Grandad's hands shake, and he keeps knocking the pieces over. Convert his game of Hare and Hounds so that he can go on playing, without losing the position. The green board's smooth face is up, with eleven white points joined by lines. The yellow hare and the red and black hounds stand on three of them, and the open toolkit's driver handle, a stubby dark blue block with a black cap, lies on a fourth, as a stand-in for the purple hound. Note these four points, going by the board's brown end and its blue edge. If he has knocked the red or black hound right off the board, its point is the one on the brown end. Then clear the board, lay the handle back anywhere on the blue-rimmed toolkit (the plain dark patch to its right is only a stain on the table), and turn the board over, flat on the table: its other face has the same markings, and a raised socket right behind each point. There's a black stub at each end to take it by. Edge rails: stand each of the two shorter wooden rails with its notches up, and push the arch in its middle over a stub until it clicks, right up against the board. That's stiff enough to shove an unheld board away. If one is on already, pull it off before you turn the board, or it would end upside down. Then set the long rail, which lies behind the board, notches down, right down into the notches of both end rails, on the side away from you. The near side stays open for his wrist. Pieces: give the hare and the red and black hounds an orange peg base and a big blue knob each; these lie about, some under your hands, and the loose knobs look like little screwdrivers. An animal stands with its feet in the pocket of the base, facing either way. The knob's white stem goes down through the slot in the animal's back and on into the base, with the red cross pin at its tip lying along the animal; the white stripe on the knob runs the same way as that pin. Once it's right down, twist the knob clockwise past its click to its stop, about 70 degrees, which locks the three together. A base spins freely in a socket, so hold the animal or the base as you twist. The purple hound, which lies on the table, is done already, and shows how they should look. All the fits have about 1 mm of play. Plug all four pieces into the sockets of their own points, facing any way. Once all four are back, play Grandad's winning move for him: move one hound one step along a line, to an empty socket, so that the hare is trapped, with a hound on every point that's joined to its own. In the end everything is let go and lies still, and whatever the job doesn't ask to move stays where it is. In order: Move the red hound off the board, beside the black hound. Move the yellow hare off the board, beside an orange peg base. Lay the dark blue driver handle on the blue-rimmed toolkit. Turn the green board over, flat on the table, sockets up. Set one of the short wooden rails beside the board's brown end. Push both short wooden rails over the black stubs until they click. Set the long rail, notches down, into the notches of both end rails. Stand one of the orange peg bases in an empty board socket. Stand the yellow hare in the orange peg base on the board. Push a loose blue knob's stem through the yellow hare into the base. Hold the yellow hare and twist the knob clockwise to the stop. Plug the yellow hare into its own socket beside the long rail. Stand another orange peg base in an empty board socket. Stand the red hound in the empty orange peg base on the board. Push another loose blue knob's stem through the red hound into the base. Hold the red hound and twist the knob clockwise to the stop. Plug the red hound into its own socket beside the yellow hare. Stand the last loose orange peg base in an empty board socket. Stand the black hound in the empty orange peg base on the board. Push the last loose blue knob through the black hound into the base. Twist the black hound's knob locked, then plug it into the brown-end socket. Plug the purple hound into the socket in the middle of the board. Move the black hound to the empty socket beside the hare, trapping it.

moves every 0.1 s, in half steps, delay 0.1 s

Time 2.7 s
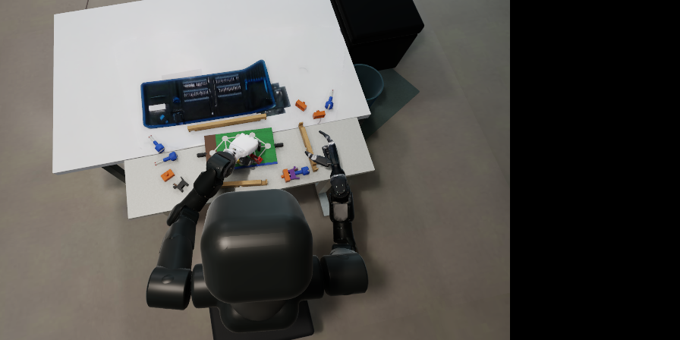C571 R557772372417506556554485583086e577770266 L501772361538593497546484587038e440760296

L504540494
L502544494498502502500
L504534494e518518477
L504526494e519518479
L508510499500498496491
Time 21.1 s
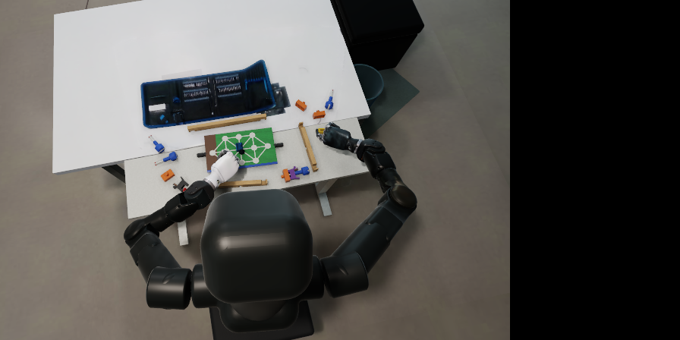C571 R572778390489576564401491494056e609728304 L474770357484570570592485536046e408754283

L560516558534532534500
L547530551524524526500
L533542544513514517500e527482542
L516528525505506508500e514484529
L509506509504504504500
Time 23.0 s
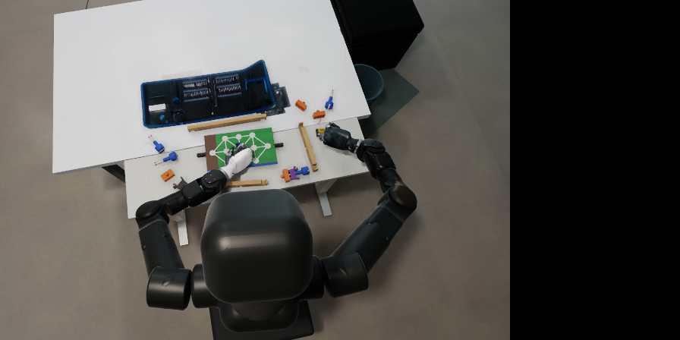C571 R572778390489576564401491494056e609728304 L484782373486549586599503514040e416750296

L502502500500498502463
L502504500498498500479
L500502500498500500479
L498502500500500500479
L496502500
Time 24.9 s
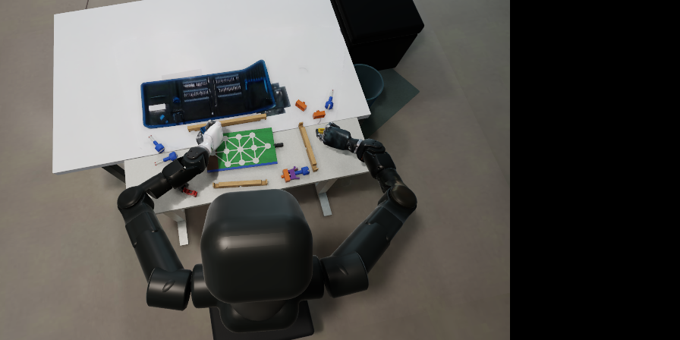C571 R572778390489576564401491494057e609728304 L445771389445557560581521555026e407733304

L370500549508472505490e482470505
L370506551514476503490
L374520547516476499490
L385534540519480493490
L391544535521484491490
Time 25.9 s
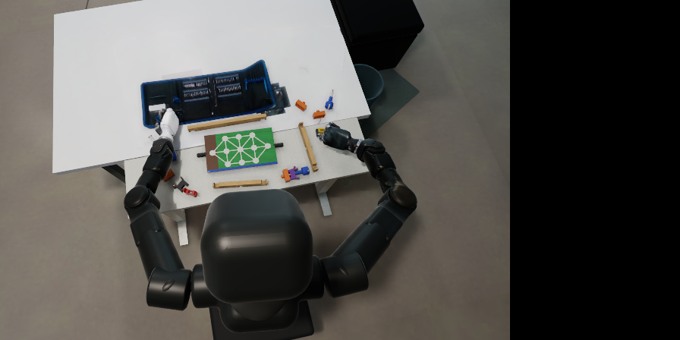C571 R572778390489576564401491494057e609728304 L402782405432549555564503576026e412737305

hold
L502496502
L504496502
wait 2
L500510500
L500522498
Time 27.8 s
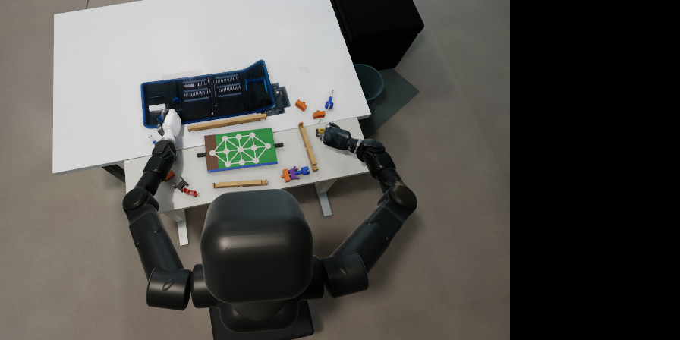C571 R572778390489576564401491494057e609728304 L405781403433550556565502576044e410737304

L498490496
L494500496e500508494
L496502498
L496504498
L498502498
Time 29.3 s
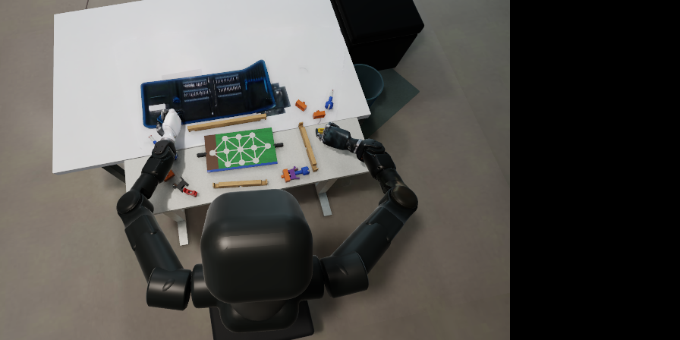C571 R571775389489576564401489495057e610727303 L407776401433550555565503576044e405736301

R475466478477524518500 L530466466488488465500
R461476477472526524500 L535472464487486457500
R457490477470528526500e511490493 L532480466487486455500
R455498481470528526490e504492500 L532490466487484453493
R459500485471528520490 L530494466487484453493
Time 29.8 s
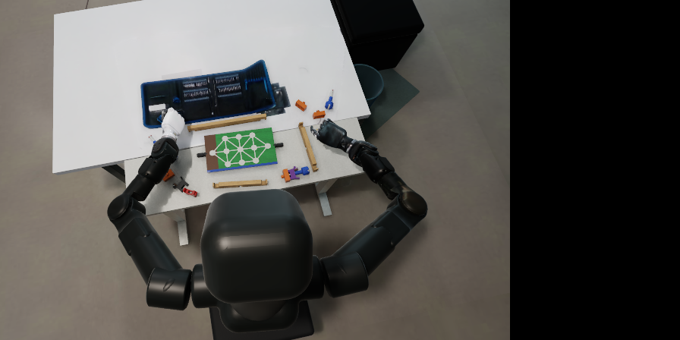C571 R563772384486588544408471527056e614726300 L416772392452579538552491585044e401735297

R457494491472530524492 L532496466487484453500
R453494491472530526495 L532498468485482453500
R451502489472530526493 L530502470485482453500
R449506486472530528495 L530502470487484453500
R447506488470530528494 L530504468485482453494
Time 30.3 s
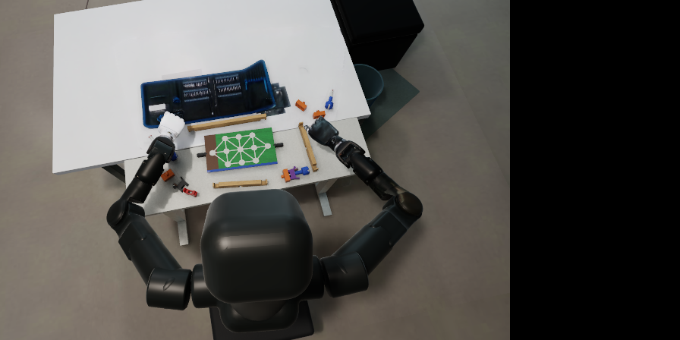C571 R556770383478593528426465557045e612729300 L422771384481595523535485592044e400738295

R447508488470528528495e469528512 L530508468485482451494
R447504490472528528500 L532508468485484451500
R446502492472530526500 L530512468485482453500
R444504494470530528500 L530512468485482453500e522542477
R440508492470528530500 L532514466483484451500e528546476
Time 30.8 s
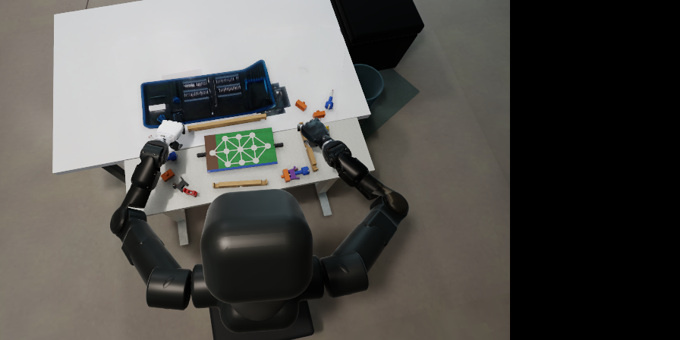C571 R546773380462592512454470584039e604737302 L430772377520597510514487598039e401743290

R442510492470530528500e434558503 L536518466484482449500
R443510490470530528500e403588489 L536520468483482451500
R435518487470532532500 L536526468483482451500
R429536481466532534500 L536530468483482451500
R429550481472524530500 L536544474485486463500e552552474
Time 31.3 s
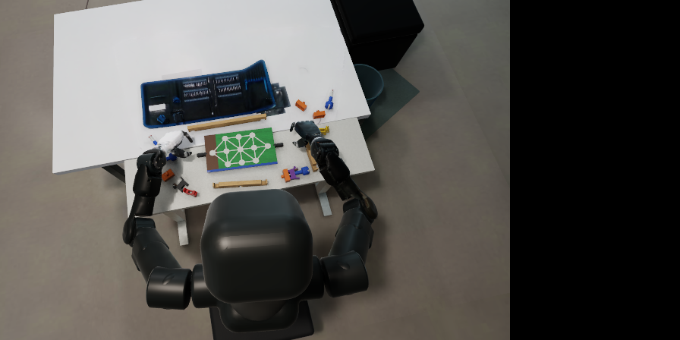C571 R537774380445583504486486598039e586751302 L438775369558581504496498600039e407753285

R435554483480516523500 L535552480490490473500e558550478
R461540485487508511500 L529536488495496482500
R483518491494504506500e473514490 L515516493497498492500
R496504498
L500498504
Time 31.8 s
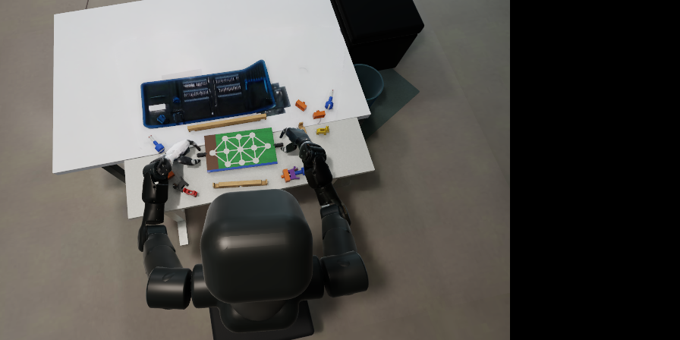C571 R528782378435576501498497600039e569760298 L444784365571571502491506599039e415761280

R496502498 L500498504
R496502498 L500498504
L500496502
hold
hold
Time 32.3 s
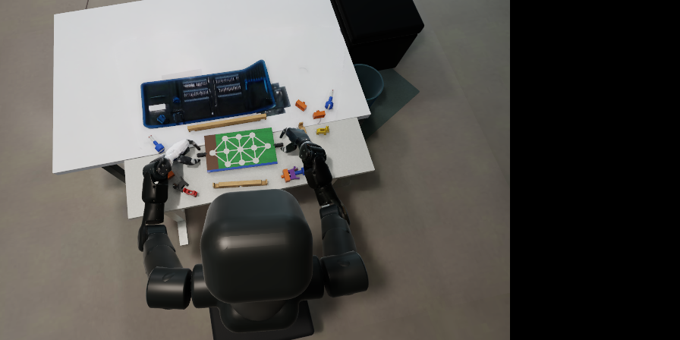C571 R528782377435576501497497600039e568760298 L444783365571571502491506599039e416761280

hold
R492516497 L504510502
R484532493498498500500 L510520503502500502500
R485532491 L512524501
R488522495e461516483 L516522497
R492510503502498502490e455514489 L510518499498502500490e524512502
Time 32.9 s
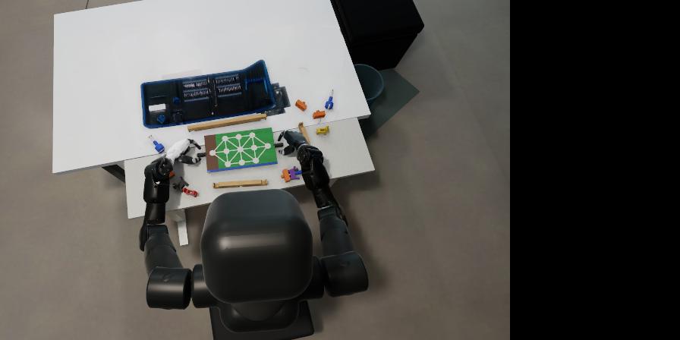C571 R526787376436577499496498600039e566761297 L444785367570571505489504599039e417761281

R484504503500500506490 L506512500500502502490e524510504
R490504501500500504470 L506508502500502500471
R496504504500500502474 L504506502498502500474
R500500504500500500490e478502498 L500506500498500500489
R500502502500500500490e478502498 L500506498498500500489
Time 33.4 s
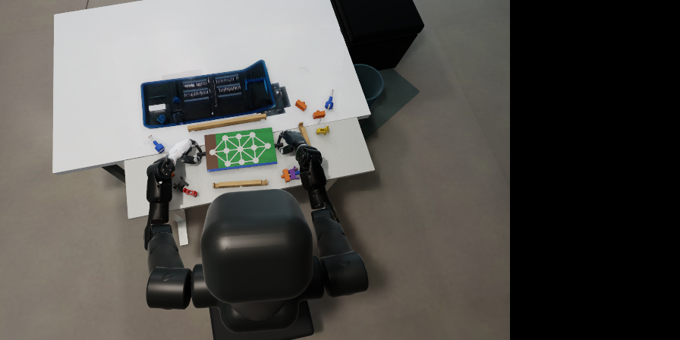C571 R525788377435576500496497600014e561763295 L446787368570571504490504599015e420763281

R496500502500500500490 L500504498498500500489
L500504498
L502504498
L502506498
L500504498
hold
L500504498
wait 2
R500490502514500503490 L502492498516500503490
R502480506530498506490 L504480498530498506490
R504476504536498506490 L504478496536498504490
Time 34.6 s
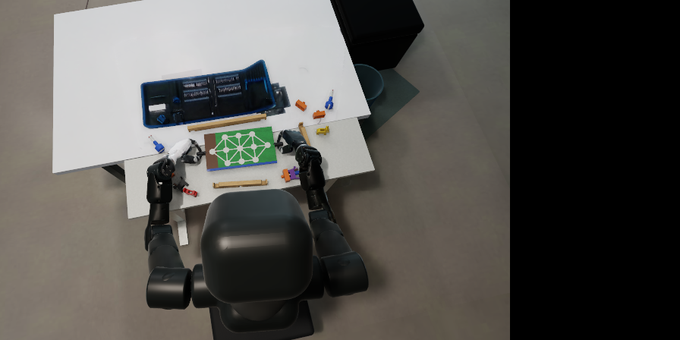C571 R525787378435575504495491599014e558764294 L445786368569572509490498599015e420764280

R506474504536498506490e495520458 L506476496536498504490
R506478506537496509490e499518460 L506476496538498507490
R508478507541498509490 L506474498542498507490
R508480507540498507490 L504476496542498505490
R508480507540496507490 L506478496542496505490
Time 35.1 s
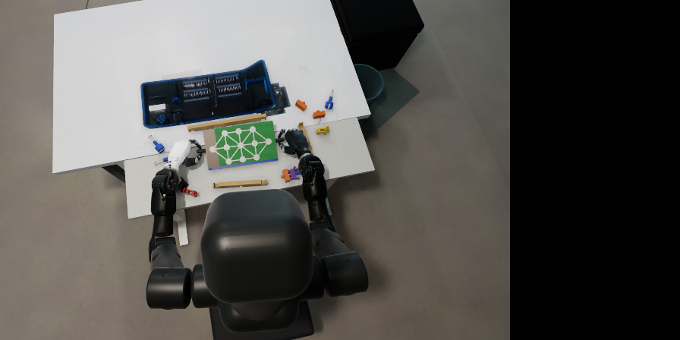C571 R525781381430565529495454589014e559768284 L446779369564568537489461591015e424769270

R506484506540496507490 L506482496542496507490
R506486506541496509490 L510484497542498507490
R505484508541496509490 L510484497542500507490
R505480510542496507490e543490513 L510484497542498507490e485498483
R506488506524498504534e539490513 L508492497524500504490e481496491
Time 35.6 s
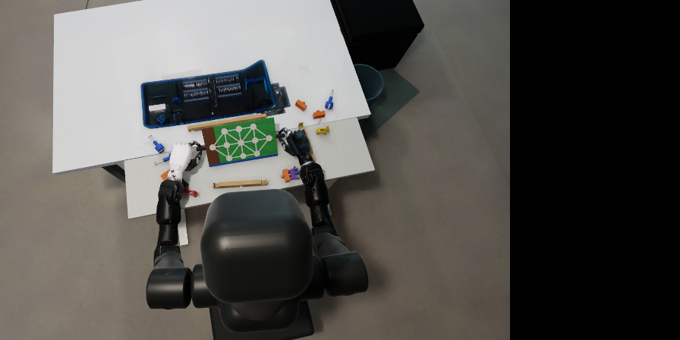C571 R526776384424543549498424565014e561769281 L447774369557552563489428569015e426772264

R506498502506496498534 L508500495506504502490
R504498502502498498520 L506494498
R500494500502498498505 L504494500
R502494500 L502494500
R502494500 L502494500
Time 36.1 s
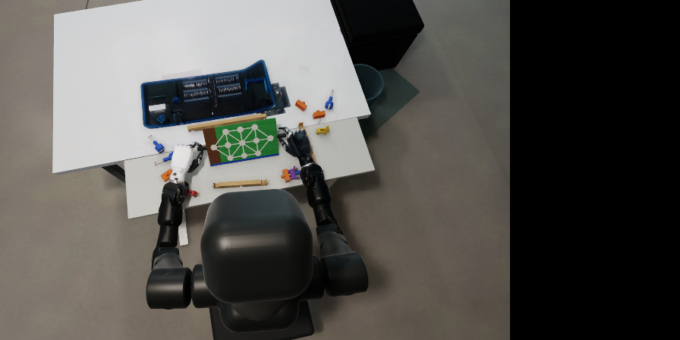C571 R526776384424543548497423564037e565768282 L448774369558551564490427567015e425771263

R502494500 L502496498
R500500498 L502496500
R500504496 L502496500
R500502496476500494500
R500496498453502487500e521492512 Le472490500
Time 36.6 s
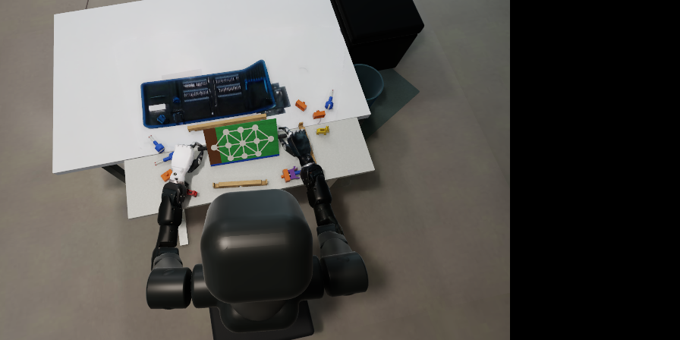C571 R526777383424546546495425566037e566768283 L448774368558551563491427567015e425771263

R502484498449502482500e526484530 Le466486502
R506482500452498477500 L494502500
R504480504453500479500 L496500502
R502476506453500481500
R499478508451500483500
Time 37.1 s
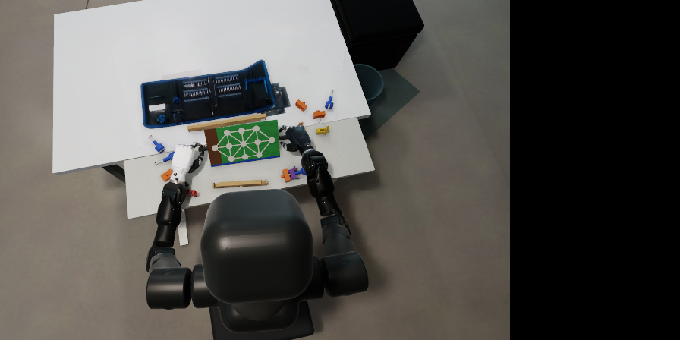C571 R527778381435575513487472595038e569763293 L449774368559551563492427567015e421770263

R501478512451500481500e474446590 Le476488502
R499478514473500488500e474466556 Le476490502
R491478515
R492492505
hold
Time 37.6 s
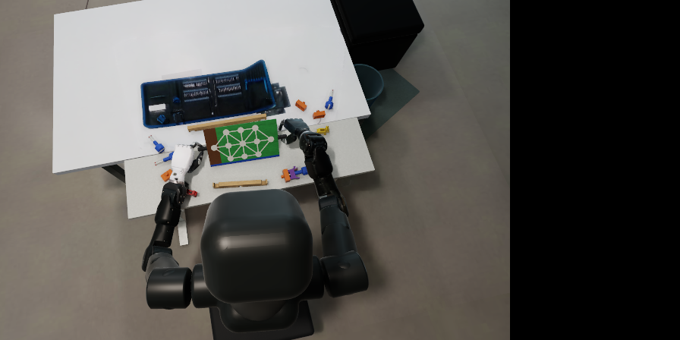C571 R527775383442582496485493599038e567756305 L449774368558551563491427567015e419769263

hold
hold
hold
hold
hold
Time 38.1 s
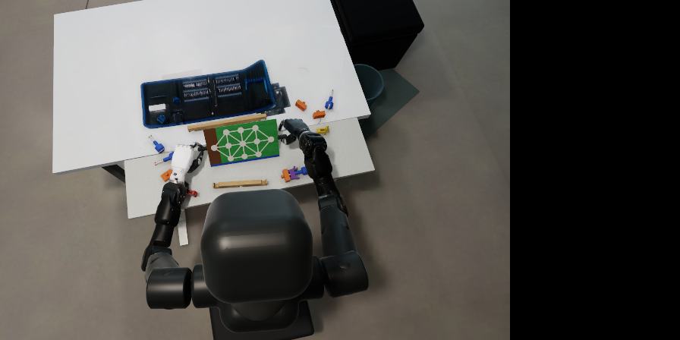C571 R527775383442581496485494599038e566756305 L449774368558551563491427567015e418769263

R505502492494500500491
R507502484490500497491
R505500492494500498489
R500498504500500500492
R500498506500500500473e484502501
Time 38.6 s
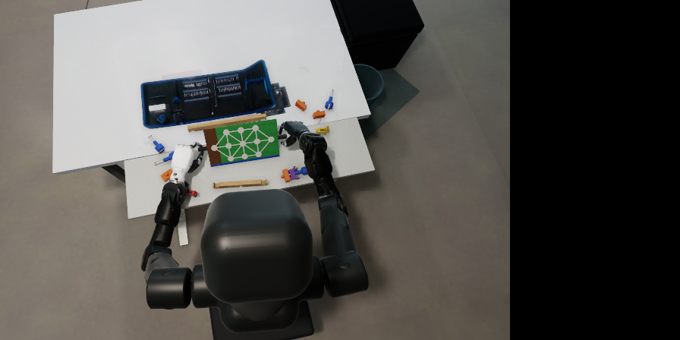C571 R527776380442581492485500599029e566756305 L449774368558551563491427567015e418769263

R500496504500498500476e486502499
R496496502502498502491
R496496502502498500491
R498496500502498500491
R498496500
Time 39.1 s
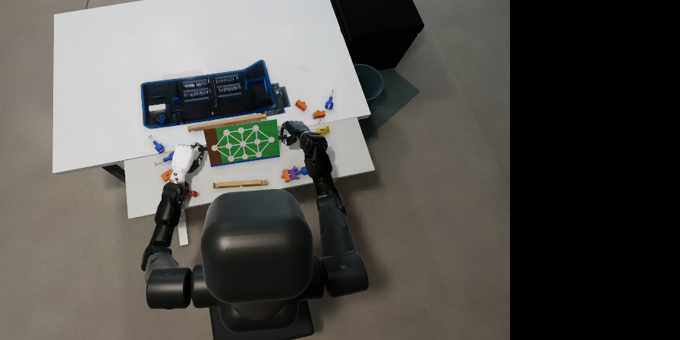C571 R528777381442581491485500599013e565756305 L449774368558551563491427568015e418769263

hold
hold
hold
L500500500498500500534
L500500500498500500534
L500500500500500500521
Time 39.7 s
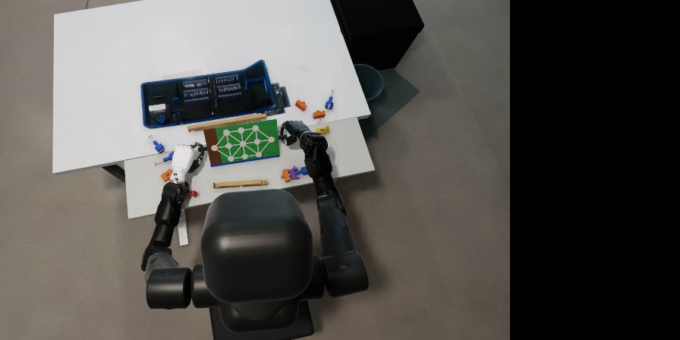C571 R528776381442581491485500599012e565756305 L449774368558551563491427568027e418769263

L500500500500500500505
L500500500
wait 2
L500502498
L500504496
L502506500480494501500
L502506504460490503500
Re486504499 L506498504456490503500
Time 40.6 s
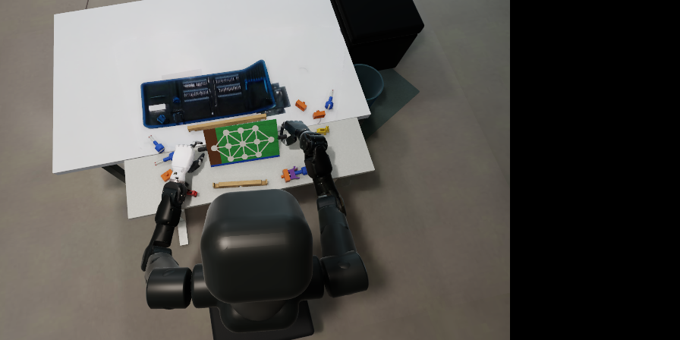C571 R527776381442581491484499599012e565756305 L448777368556559558490435575037e418768264

Re484504499 L506494506458490505500
L507494509458490505500
L507494511460490505500
L507494515460490505500e539492567
L505494514458490505500e571500571
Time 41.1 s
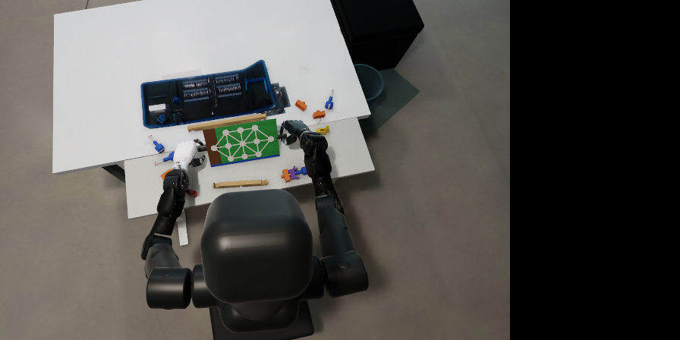C571 R527776381442581492484499599012e563756305 L447781368545584530482476595037e420766274

L515486519478492496488
L519484521498498494488
L509492513502500498467
Re488502499 L500500504500500500471e520504503
Re488502499 Le518506501
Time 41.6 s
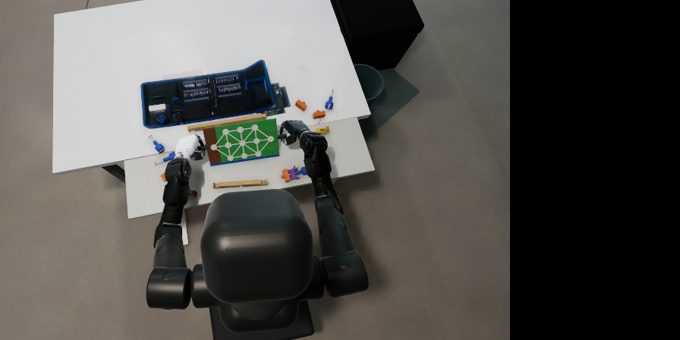C571 R528776381443582492484499599011e563756305 L448779371545586523479485597000e427766281

hold
hold
hold
R500492500520502503493 L503492484
R500482500539502509493 L504486468
